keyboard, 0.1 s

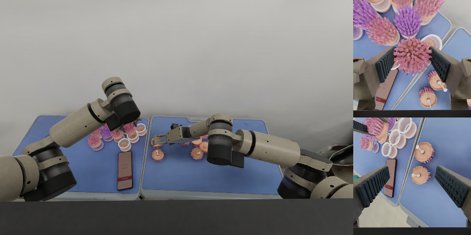R -58 608 328, -57 79 22, 82 51 28, 69. L -208 620 411, -11 97 21, 84 -2 55, 49. Base. Head 0 53. Camera 721, 0 80 60, 100 0 0

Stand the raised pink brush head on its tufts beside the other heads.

R> d1 r4 w2 k2 e3 j1 L> d2 r5 l2 x15
